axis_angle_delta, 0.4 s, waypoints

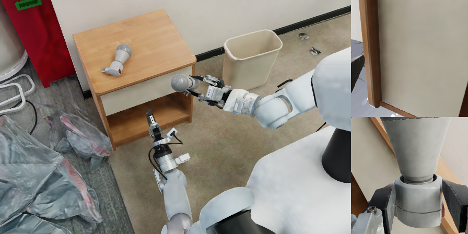R 530 32 499, 86 48 -19, 45 -52 73, 44. L 611 169 323, 89 -4 45, 44 -9 -89, 101. Camera -124 414 1393, 51 -25 -82, -44 -90 1

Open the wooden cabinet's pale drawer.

right position: 0.5 0.4 1.2; rotation: -0.24 -0.94 0.23 4.2; gripper: 0.0
left position: 0.5 -0.3 -0.8; rotation: 0.79 -0.42 0.44 3.0
